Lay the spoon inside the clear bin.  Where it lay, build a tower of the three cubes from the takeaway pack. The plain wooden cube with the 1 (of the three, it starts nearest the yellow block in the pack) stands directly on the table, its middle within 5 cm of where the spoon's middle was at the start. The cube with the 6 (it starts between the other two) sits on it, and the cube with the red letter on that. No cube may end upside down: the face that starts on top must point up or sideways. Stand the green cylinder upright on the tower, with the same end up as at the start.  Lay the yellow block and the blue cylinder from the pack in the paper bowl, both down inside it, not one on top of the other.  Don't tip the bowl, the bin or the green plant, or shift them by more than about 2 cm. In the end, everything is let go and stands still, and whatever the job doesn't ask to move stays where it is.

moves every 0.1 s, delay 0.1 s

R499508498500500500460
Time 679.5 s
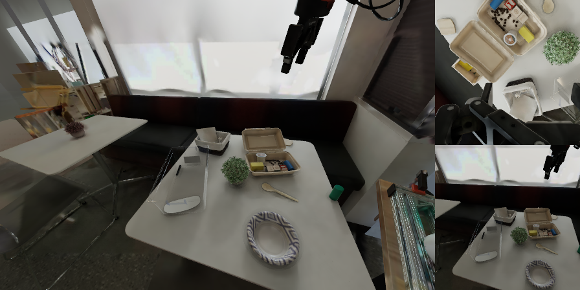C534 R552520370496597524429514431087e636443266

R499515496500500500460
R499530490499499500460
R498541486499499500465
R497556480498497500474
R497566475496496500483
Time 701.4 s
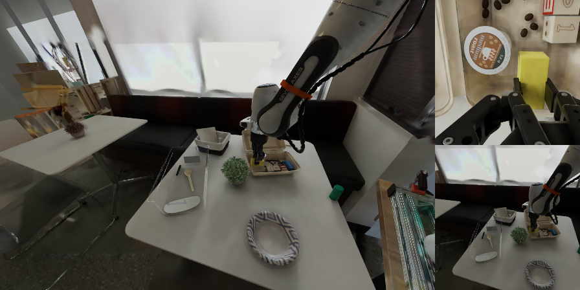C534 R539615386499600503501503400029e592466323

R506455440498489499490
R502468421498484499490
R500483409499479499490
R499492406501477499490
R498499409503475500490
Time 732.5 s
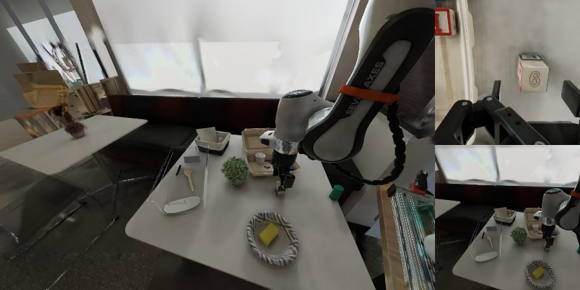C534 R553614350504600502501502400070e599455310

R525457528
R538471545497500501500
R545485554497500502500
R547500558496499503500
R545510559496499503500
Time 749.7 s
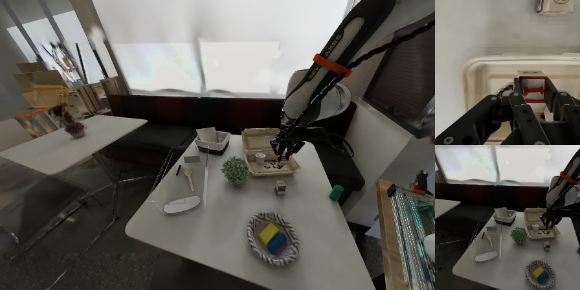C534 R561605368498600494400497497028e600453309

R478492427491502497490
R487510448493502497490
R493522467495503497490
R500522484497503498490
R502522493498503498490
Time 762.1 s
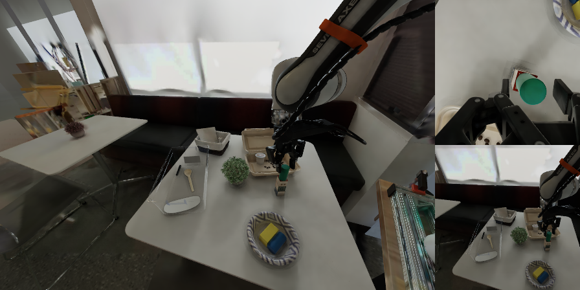C534 R555598347508596474403501475066e603449300

R502466506500500500526
R502450509500500500518
R509442505499499499509
R516440500
R520452496
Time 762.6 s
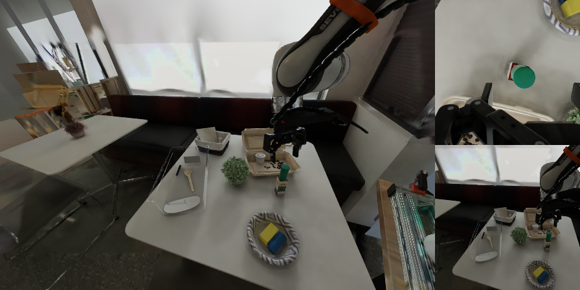C534 R553586350506596474403499475087e607447297

R521463493
R520478494500499497500
R518488494500499497500
R517493496500499497500
R515495497499498497500
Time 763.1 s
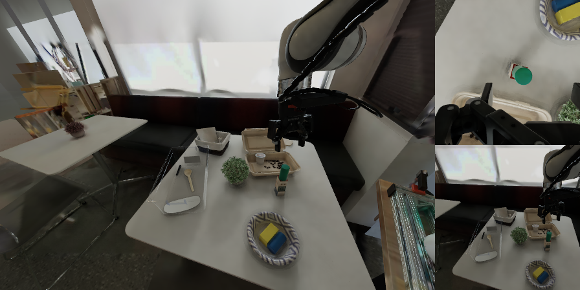C534 R555578349505596474403498476087e614444291

R514495498500498497500
R514494499500498497500
R514494499500498497500
R514494499500498497500
R514494499500498497500
R513494498500499497500
R511494498
R508495498
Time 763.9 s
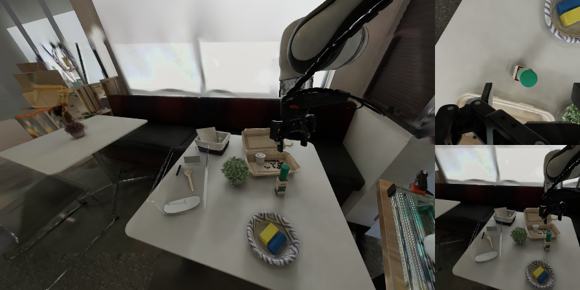C534 R557578348507596474403500475087e615444291

R506497499
R505498499
R504498499
R504498499
R504498499
R504498500
R503498500
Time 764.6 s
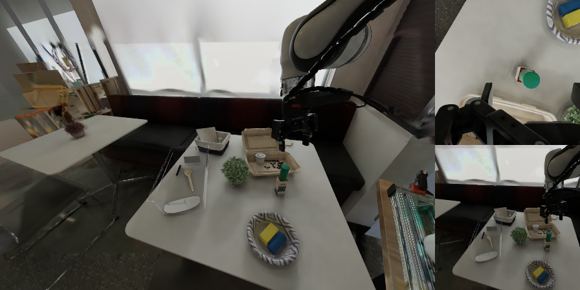C534 R558577348508596474403501475087e615444290

hold
hold
hold
hold
hold
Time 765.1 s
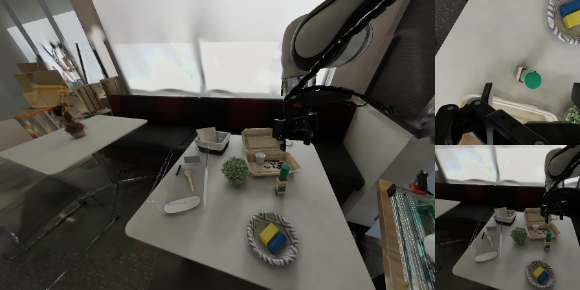C534 R559577348508596474403501475087e616443290

hold
hold
hold
hold
hold
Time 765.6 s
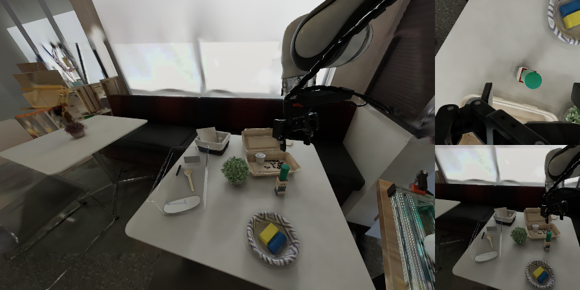C534 R559577348508596474403501475087e616443290

hold
hold
hold
hold
hold
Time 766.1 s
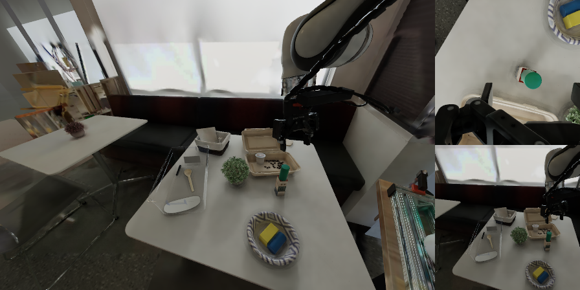C534 R559577348508596474403501475087e616443290

done
